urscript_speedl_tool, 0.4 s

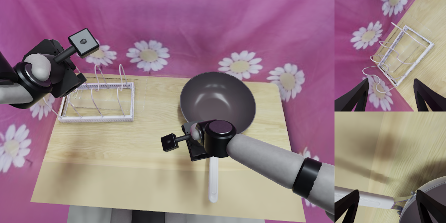R 89 644 189, -4 100 -4, -23 3 97, 71. L -229 390 310, 4 78 63, 56 50 -66, 56. Camera 820, 0 90 45, 100 0 0

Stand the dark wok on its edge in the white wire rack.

speedl(in_tool([-0.038, -0.015, 0.004, 0.00, 0.01, -0.32]), a=5) # right
rq_move(50) # right
speedl(in_tool([0.026, 0.024, 0.035, 0.09, 0.09, 0.46]), a=5) # left
rq_move(90) # left
